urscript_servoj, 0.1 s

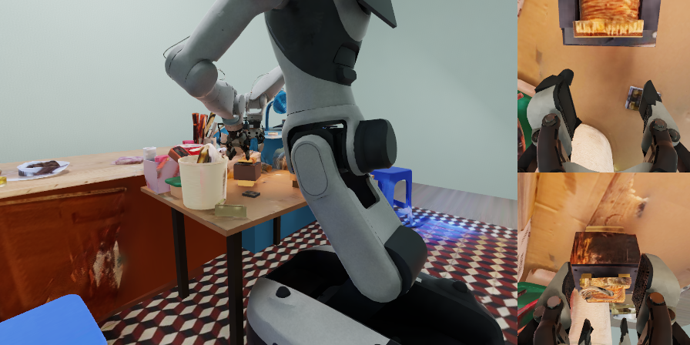R joints 3 -66 -43 -75 133 39 -18, 401 -145 148, -6 12 -99, -90 -43 0, 59. L joints 52 -61 -18 -95 54 -2 -52, 325 17 146, 20 -38 -90, -90 -44 -1, 60. Camera -515 811 352, 66 -71 -23, -74 -68 0
servoj([0.0447, -1.1569, -0.7457, -1.3114, 2.3198, 0.6861, -0.3214]) # right
rq_move(130) # right
servoj([0.9157, -1.0642, -0.3194, -1.6640, 0.9473, -0.0369, -0.9083]) # left
rq_move(129) # left

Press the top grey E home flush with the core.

servoj([0.0574, -1.1628, -0.7480, -1.3194, 2.3194, 0.6894, -0.3268]) # right
rq_move(128) # right
servoj([0.9237, -1.0546, -0.3195, -1.6759, 0.9506, -0.0332, -0.9018]) # left
